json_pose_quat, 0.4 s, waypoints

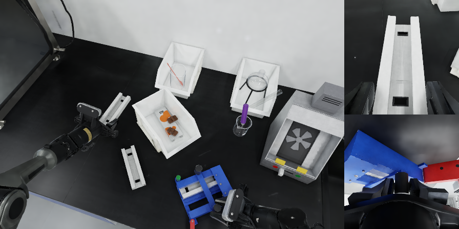R 334 -101 67, 7 71 -70, -100 10 0, 22. L 518 349 67, 84 -8 -54, -10 -100 -1, 47. Camera 171 -8 790, 51 16 -84, 30 -95 1
{"right": {"position": [0.334, -0.101, 0.067], "rotation": [0.290, -0.619, 0.682, 0.259], "gripper": 0.022}, "left": {"position": [0.518, 0.349, 0.067], "rotation": [0.021, 0.875, -0.045, 0.481], "gripper": 0.047}}

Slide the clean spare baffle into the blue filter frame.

{"right": {"position": [0.336, -0.103, 0.067], "rotation": [0.291, -0.616, 0.686, 0.256], "gripper": 0.000}, "left": {"position": [0.379, 0.322, 0.085], "rotation": [0.061, 0.870, -0.106, 0.477], "gripper": 0.004}}
